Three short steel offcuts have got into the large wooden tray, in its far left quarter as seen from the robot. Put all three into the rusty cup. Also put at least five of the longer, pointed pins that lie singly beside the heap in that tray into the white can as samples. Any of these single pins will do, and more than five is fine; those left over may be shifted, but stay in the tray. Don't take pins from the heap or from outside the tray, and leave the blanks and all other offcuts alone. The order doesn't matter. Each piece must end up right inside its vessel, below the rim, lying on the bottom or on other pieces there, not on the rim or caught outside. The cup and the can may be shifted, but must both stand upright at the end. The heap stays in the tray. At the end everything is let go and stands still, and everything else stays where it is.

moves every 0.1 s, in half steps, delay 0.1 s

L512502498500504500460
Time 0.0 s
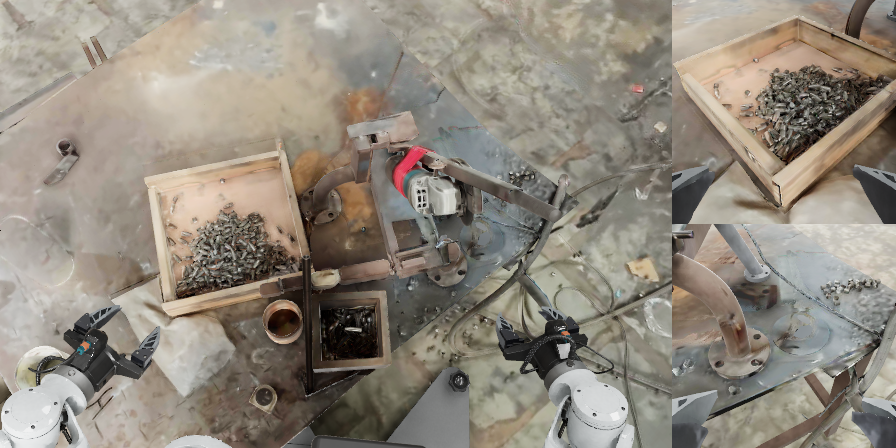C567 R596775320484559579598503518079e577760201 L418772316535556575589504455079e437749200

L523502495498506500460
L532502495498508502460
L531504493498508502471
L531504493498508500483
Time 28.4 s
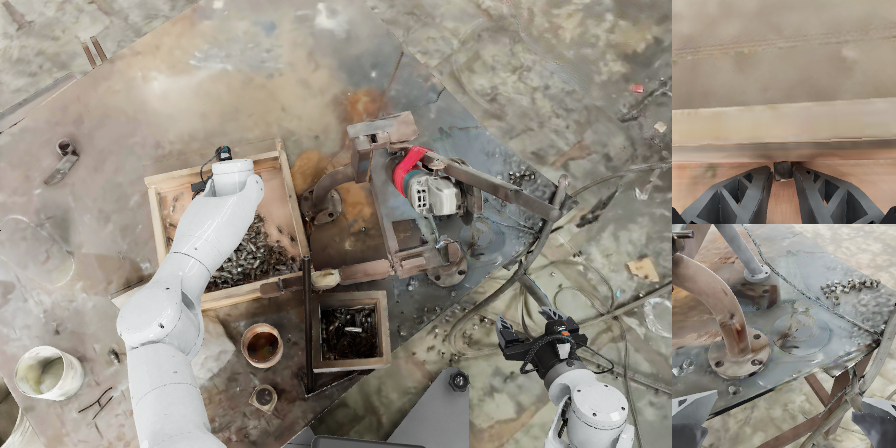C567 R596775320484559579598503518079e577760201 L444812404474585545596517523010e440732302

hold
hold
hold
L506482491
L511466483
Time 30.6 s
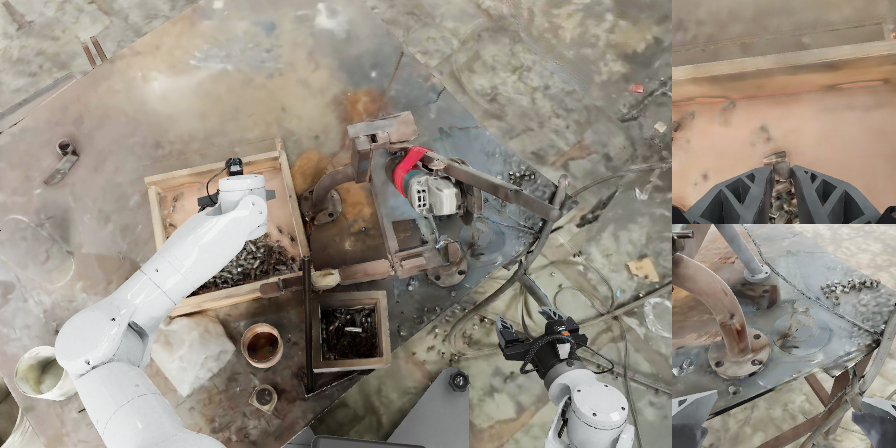C567 R596775320484559579598503518079e577760201 L456787384479586546597514517009e420725293

L516476458493514495500e464434495
L508486439489512494500e460430486
L498498421484508493500e459430478
L488504406481502490500e456432468
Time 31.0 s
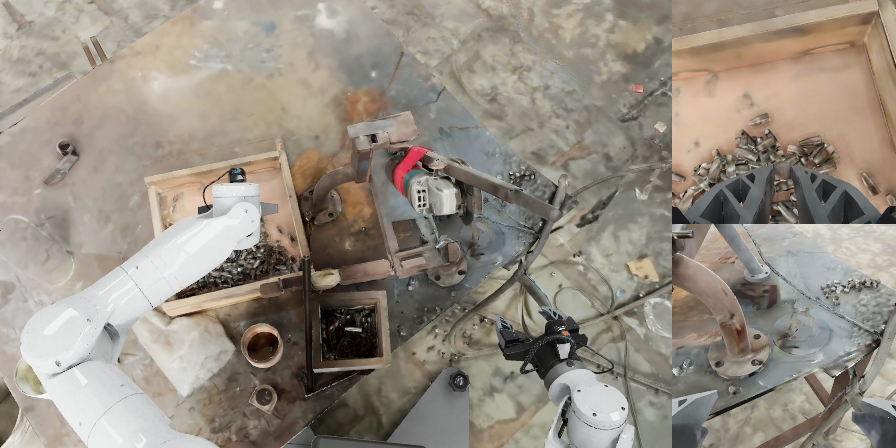C567 R596775320484559579598503518079e577760201 L459784374488590541599509508009e413712291

L487512390477498487500e457436460
L488516378474494483500e459444453
L495518370471490480500e462452447
L505516368470486476500e466464444
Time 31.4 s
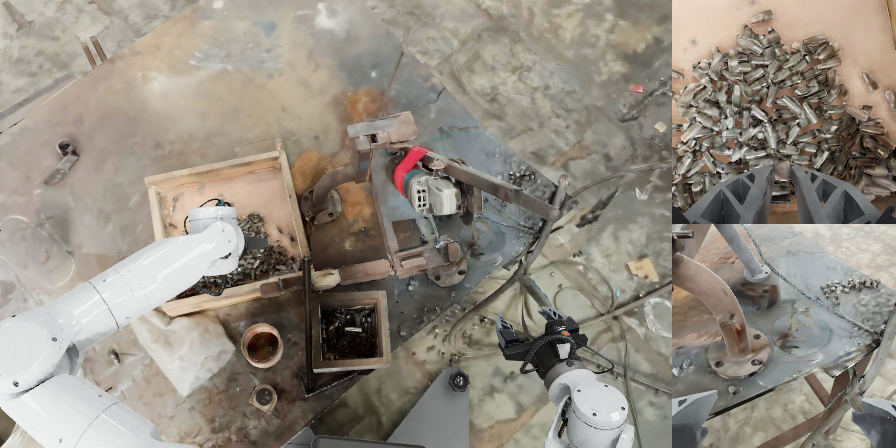C567 R596775320484559579598503518079e577760201 L457787350499597524599499510009e404701282

L517514370472484473500e470474443
L529508377474482473500e474482446
L538502388474482475500e479490451
L541498405479486476500e483498457
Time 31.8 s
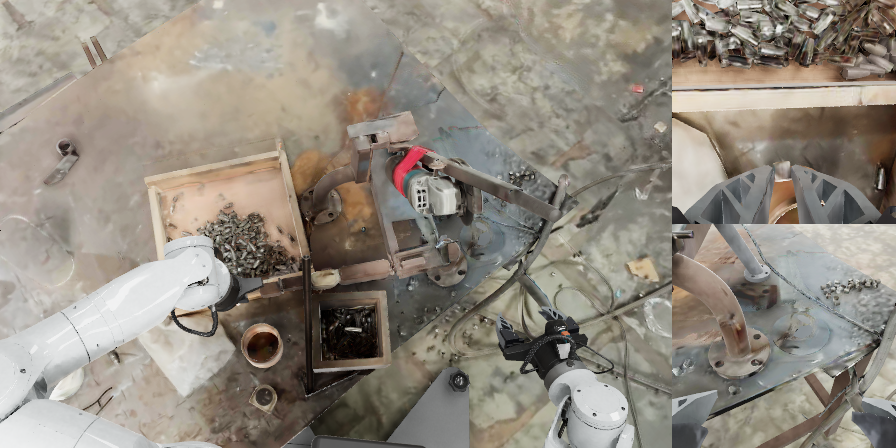C567 R596775320484559579598503518079e577760201 L462790324516599504596483524009e398696272

L539494424483488477500e486500464
L531494444486490483500e490502473
L520494469492494491500e495502487
L510498490e499500494
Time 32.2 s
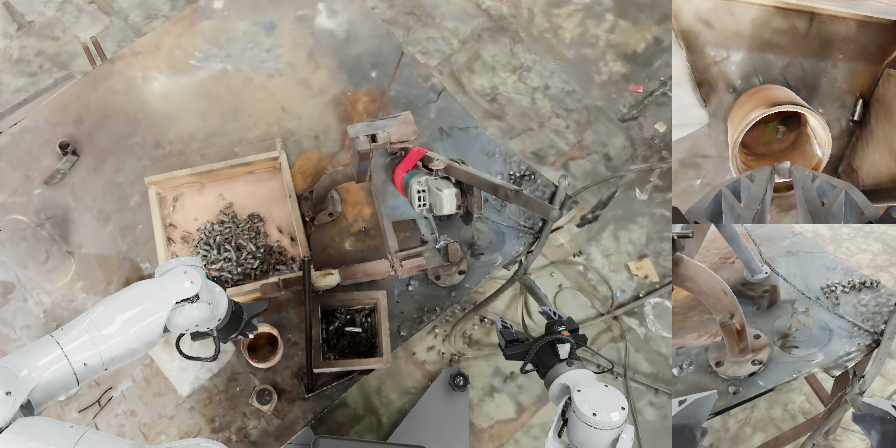C567 R596775320484559579598503518079e577760201 L469789310529595495590474535009e396695265

hold
hold
hold
hold
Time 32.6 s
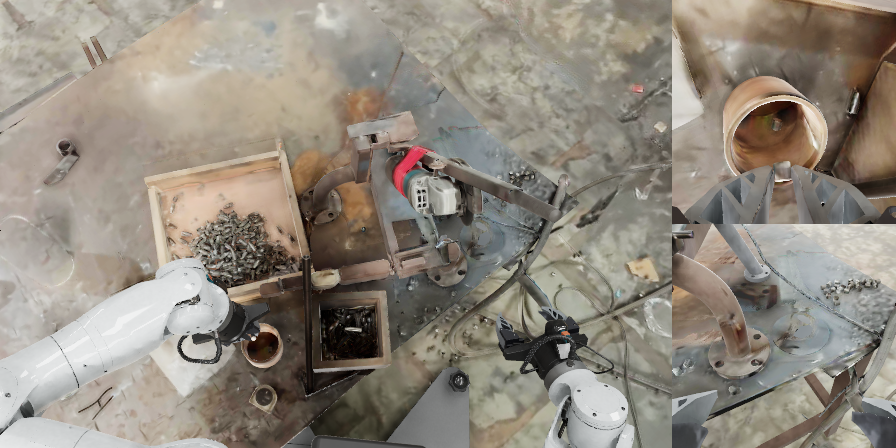C567 R596775320484559579598503518079e577760201 L470789309530595494590474535009e396696266

L506522501e505498515
L520570500500498500500e522498555
L533610491e537504588
L528602480496502501500e537512576
L510552481e520510537
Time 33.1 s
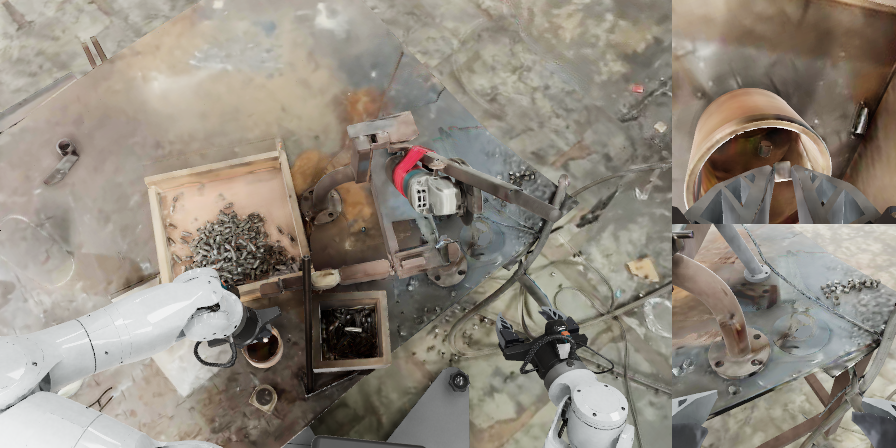C567 R596775320484559579598503518079e577760201 L475803310531595496589472536009e400695275

L498516492
hold
hold
hold
L498500502500502502510
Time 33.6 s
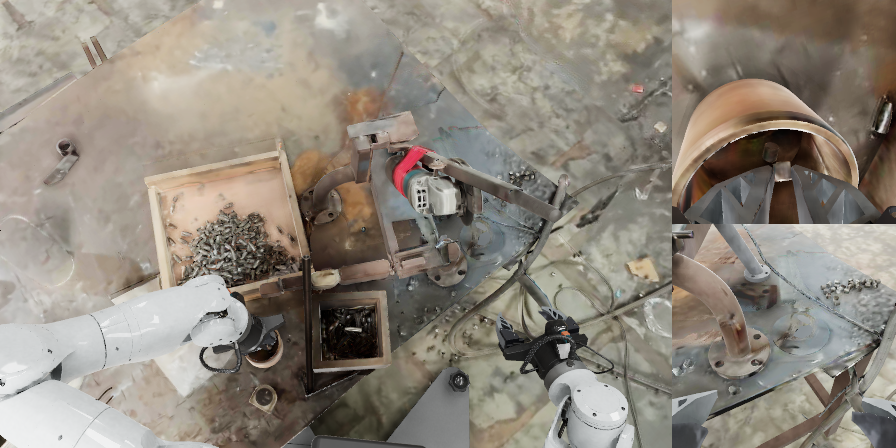C567 R596775320484559579598503518079e577760201 L476807308531595494589473536009e402696279

L498500502500502500510
L494480501500500500508
L488462502
L484440503
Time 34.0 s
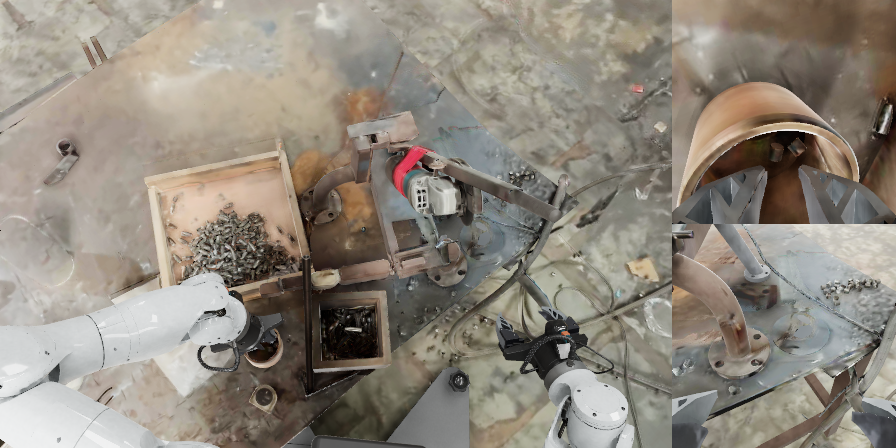C567 R596775320484559579598503518079e577760201 L474805308530595494590474535018e401696277

L481430506
L465432507
L446440505
L464464506
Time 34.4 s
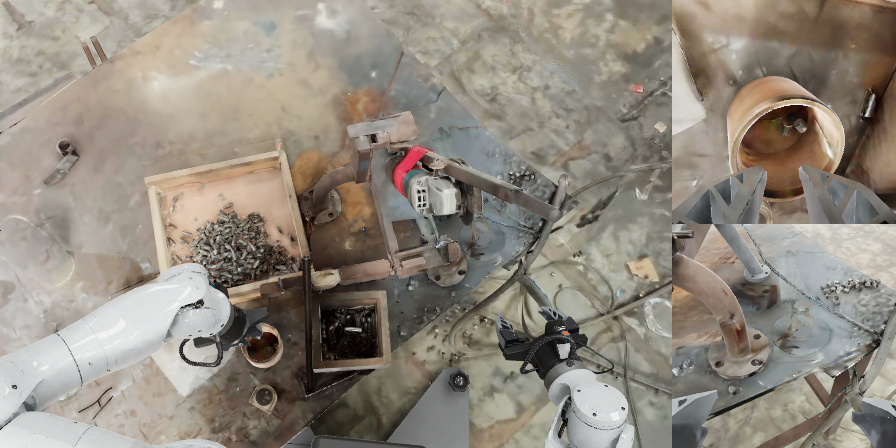C567 R596775320484559579598503518079e577760201 L467793308530595493590474535018e396696266

L493486506
L502496502
hold
hold
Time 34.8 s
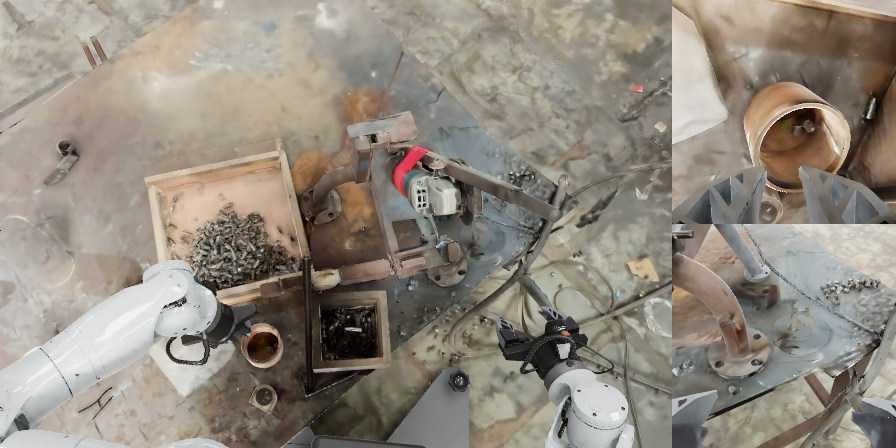C567 R596775320484559579598503518079e577760201 L465790309530595494590474536018e394698260

L497500507502502502500e500500502
L486506530509504502500e502496510
L470514560516508507500e507492521
L451516588521510512500e509488533
L441516609526514515500e513486542
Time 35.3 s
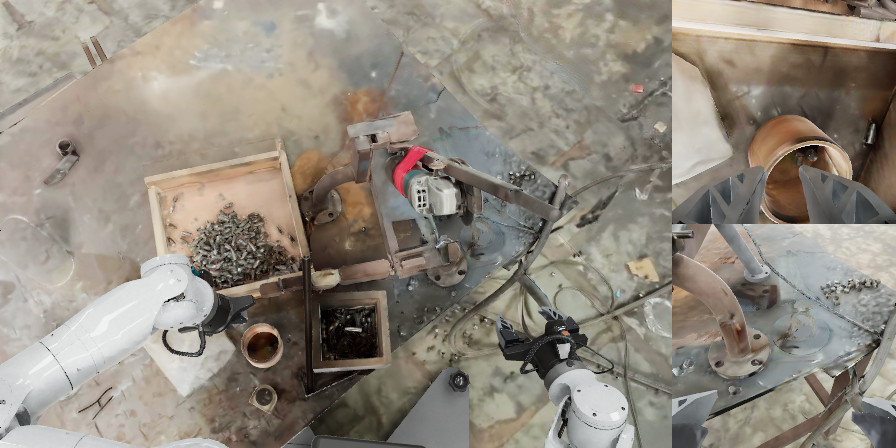C567 R596775320484559579598503518079e577760201 L461791318527596501592474529018e395697263

L434514622527520519500e517486550
L429510629527524521500e522488557
L430506633525528521500e527488560
L429502629521530524500e531490561
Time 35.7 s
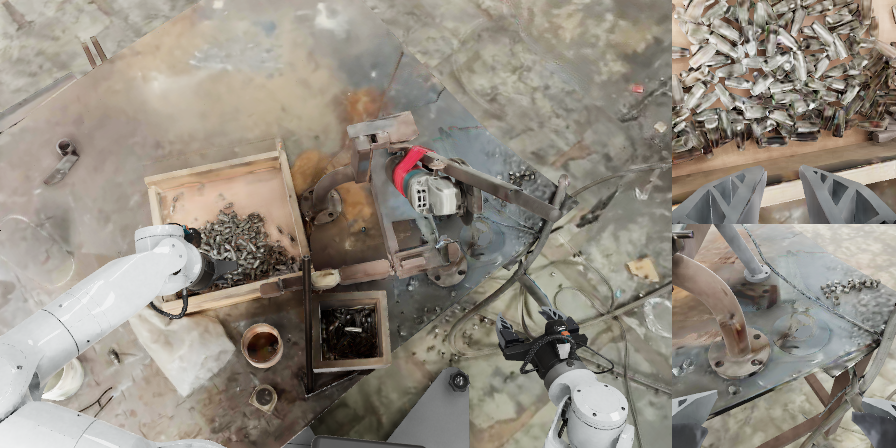C567 R596775320484559579598503518079e577760201 L448793343516597517598482509018e399694273

L432496623518532527500e536494562
L436494612512532528500e540498561
L444492600508528529500e541502559
L449492588504526528500e543504556
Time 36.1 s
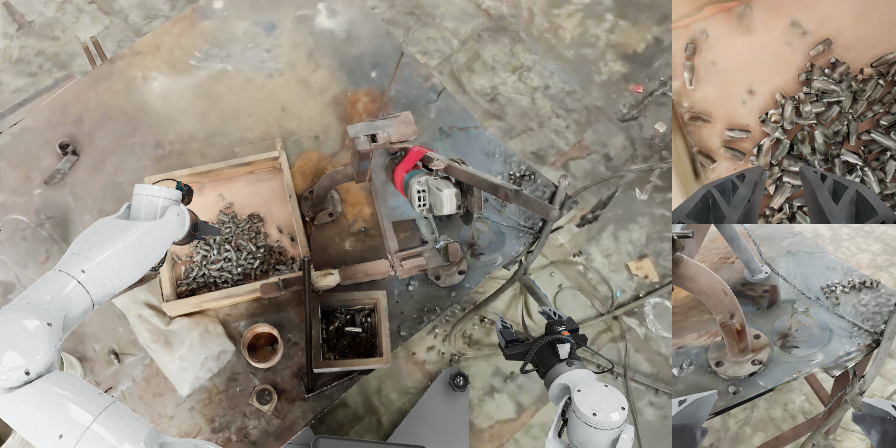C567 R596775320484559579598503518079e577760201 L435792368503596527599501484018e406692285

L454492573500522527500e543506550
L458490560497516525500e540508543
L465492548496514521500e536508535
L473494536497510517500e531508528
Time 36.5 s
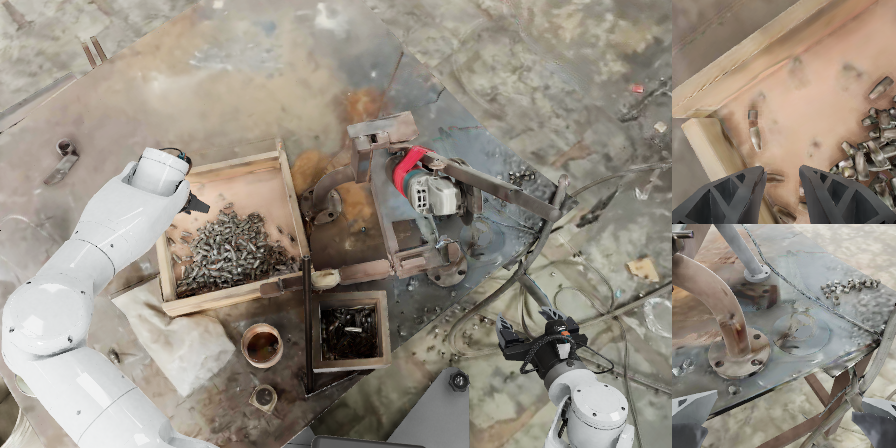C567 R596775320484559579598503518079e577760201 L426790382489596527593519468018e414693294

L480496523497506513500e523506520
L488498513497502507500e515506511
L495500505e507504505
hold
